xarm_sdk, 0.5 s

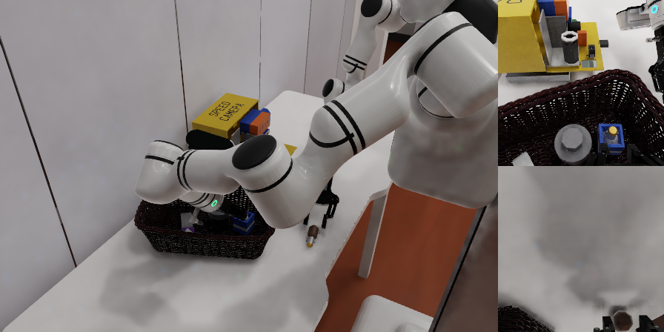R 207 48 28, -19 74 -65, -97 -24 0, 35. L 344 179 90, 1 -64 -77, -100 -2 0, 26. Camera -50 783 731, 42 -70 -58, -86 -51 0
right.set_servo_cartesian([207.1, 48.3, 27.9, 179.7, 49.7, -76.2])
right.set_gripper_position(481)
left.set_servo_cartesian([343.9, 179.4, 90.1, -179.7, -39.6, -89.2])
left.set_gripper_position(362)

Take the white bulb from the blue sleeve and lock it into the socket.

right.set_servo_cartesian([210.3, 37.4, 47.5, 180.0, 49.9, -75.8])
right.set_gripper_position(494)
left.set_servo_cartesian([343.8, 179.4, 90.1, -179.7, -39.6, -89.2])
left.set_gripper_position(340)
